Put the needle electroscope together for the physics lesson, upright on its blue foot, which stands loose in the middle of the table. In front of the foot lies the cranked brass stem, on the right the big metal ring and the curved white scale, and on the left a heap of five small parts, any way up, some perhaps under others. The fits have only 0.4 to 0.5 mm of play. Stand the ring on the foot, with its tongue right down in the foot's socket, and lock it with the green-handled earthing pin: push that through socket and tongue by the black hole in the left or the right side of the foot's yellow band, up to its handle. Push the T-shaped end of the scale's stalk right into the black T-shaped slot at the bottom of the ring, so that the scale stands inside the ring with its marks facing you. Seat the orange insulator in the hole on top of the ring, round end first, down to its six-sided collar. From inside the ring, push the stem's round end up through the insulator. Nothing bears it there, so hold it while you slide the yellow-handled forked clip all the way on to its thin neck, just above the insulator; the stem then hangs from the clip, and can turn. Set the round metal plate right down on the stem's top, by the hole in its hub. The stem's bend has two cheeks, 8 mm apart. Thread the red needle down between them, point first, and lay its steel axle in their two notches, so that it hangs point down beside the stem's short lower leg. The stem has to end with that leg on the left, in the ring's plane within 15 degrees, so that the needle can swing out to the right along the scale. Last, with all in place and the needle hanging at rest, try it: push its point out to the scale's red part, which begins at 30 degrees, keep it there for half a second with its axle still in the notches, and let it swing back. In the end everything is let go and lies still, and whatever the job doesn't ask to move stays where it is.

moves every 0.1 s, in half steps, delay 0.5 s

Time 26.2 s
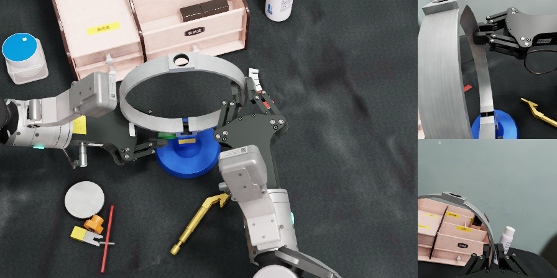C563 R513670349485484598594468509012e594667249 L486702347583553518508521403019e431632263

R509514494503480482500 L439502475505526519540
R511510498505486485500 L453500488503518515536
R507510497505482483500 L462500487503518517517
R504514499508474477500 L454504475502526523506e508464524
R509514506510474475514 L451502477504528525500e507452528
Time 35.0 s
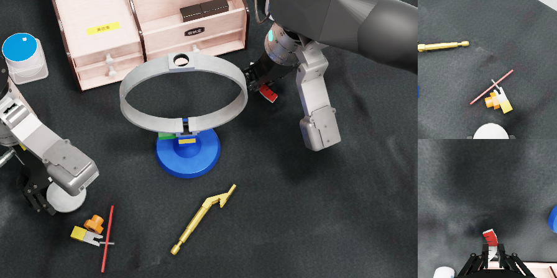C563 R521707372483596522410494456014e584617304 L451712328526594477433500426055e434609275

R497492506 L499480508
R498496502 L494468509500496498500
R498498502e497486504 L494460511503492496500
Re495484503 L499468504503482494500
R502496502 L505480495504472491500
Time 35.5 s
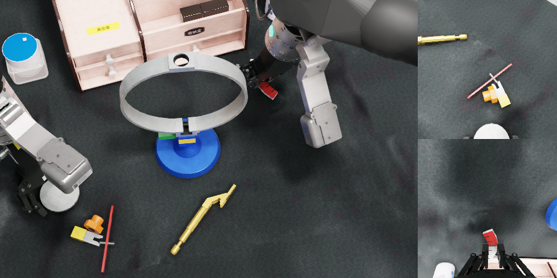C563 R522706373484596523410496456014e584615305 L450713328525594477434500425066e435610275

L508488489504468489500
L506490487502466486500
L509490485502464486472
L509492485504464487472
L511492486504464487482
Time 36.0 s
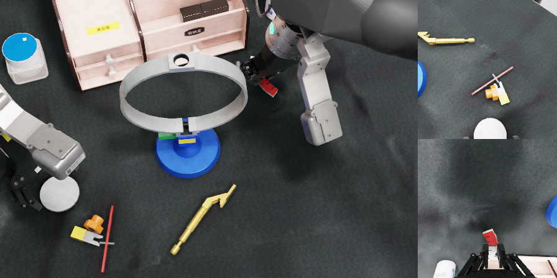C563 R521705373484596523410496456014e584613305 L449707328532593482444503417066e430606272

L509492485502464486500
L509490485502464486500
Re495488503 L509492485504464489500
Re495486503 L511492486504466489500
L511492486502466486500
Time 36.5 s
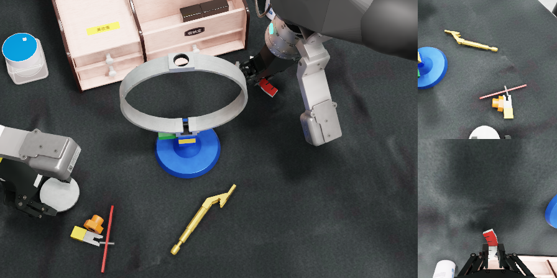C563 R521705373484596523410495456014e584613305 L451706324546589497475510404040e417602261

L509492485502464486500
L509494483502464486500
L509494481502464486500
L509494481502464488500
L509496481502464488500
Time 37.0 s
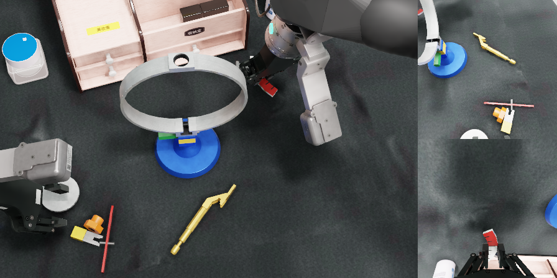C563 R521705373484596523410495456014e584611306 L453705321553583516509513401039e409600248

L509494481502464486500e485510445
L509496481502464486500e487512447
L509496481502464486500
Re495488503 L510496479502466488500
Re493488503 L507496481502464488500
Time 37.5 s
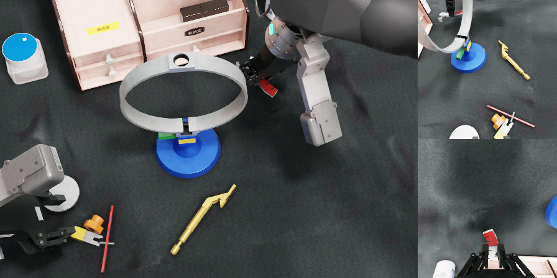C563 R521705373484596523410495456014e584611306 L455704317553577536543512410039e403601235

R504500503 L509498483502466486500
L509498483502470488500
L506498487501478492500
L506498487501480492500
L506498487502476490500
